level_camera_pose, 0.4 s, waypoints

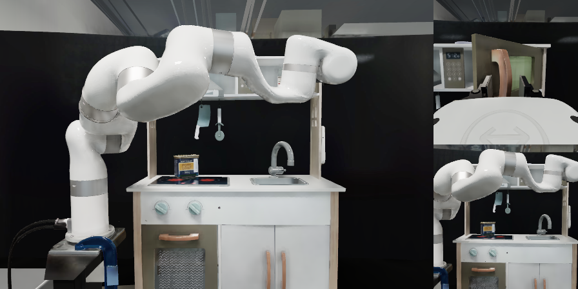R 269 -196 882, 2 -19 98, 100 -1 -2, 41. Camera 450, 0 4 100, 100 1 0
R567451471502481598600499498041

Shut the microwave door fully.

R562451476502483599600500498040
